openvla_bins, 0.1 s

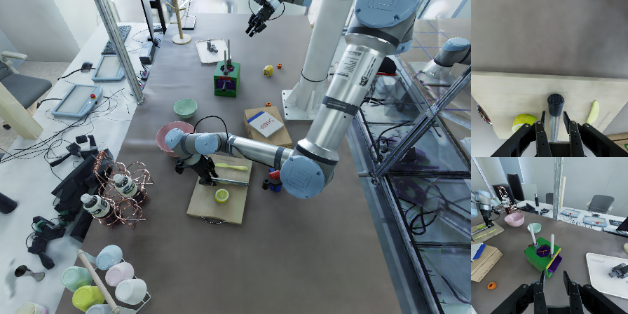R 80 -715 1397, -64 67 38, -44 -72 53, 42. L -96 105 1113, 43 58 70, 13 -80 58, 42. Camera 1000, 1 -59 -81

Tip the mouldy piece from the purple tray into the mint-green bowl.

128 128 128 128 128 128 123 126 124 124 128 128 128 122
